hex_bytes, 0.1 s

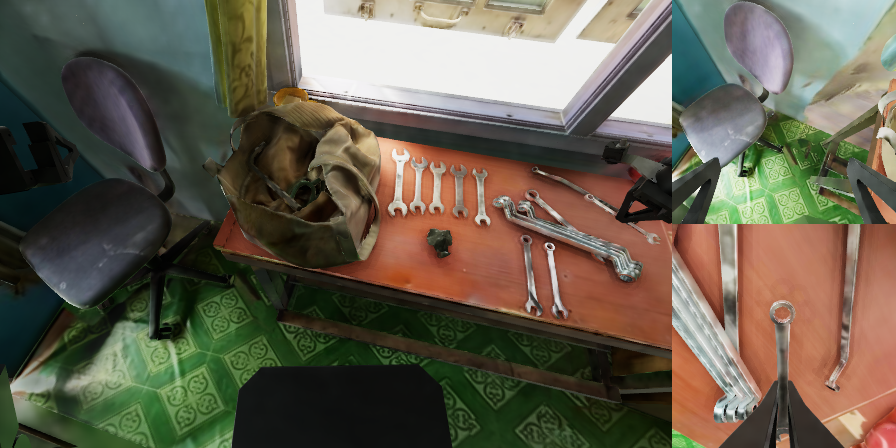R 519 447 279, 1 100 0, 76 -1 65, 7. L -392 291 265, -17 65 74, 97 0 23, 99. Base. Camera 501, 1 87 50, 100 -1 0

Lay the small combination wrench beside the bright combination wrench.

7D275F81A8168048E7FFF80080080080080080001C800800800
